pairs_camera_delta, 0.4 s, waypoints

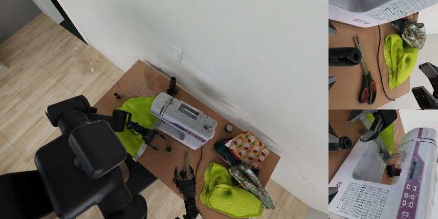R 101 316 822, -11 -72 69, 99 -12 4, 59. L -18 215 940, 76 58 30, -53 81 -25, 56. Camera 1080, 0 -29 -96

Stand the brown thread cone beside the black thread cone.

R: position x=+0 y=+0 z=+0 rotation rx=+0.0 ry=+0.1 rz=+0.0 grip=+1 | L: position x=-126 y=-115 z=+2 rotation rx=-2.3 ry=+1.0 rz=-10.2 grip=+1
